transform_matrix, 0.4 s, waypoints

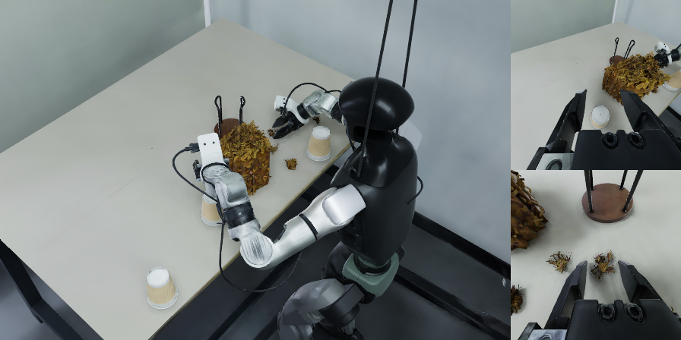R 412 -182 15, 55 47 -68, 64 -77 -1, 44. L 344 171 210, 71 -50 -50, -57 -82 1, 49. Camera -321 786 1145, 44 -52 -73, -76 -65 0
right matrix: 0.529 0.643 0.553 0.412 0.435 -0.765 0.474 -0.182 0.729 -0.011 -0.685 0.015; gripper: 0.044
left matrix: 0.413 -0.568 0.712 0.344 -0.273 -0.823 -0.498 0.171 0.869 0.011 -0.495 0.210; gripper: 0.049

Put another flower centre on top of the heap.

right matrix: 0.528 0.646 0.551 0.412 0.437 -0.763 0.476 -0.183 0.728 -0.011 -0.685 0.006; gripper: 0.038
left gripper: 0.050
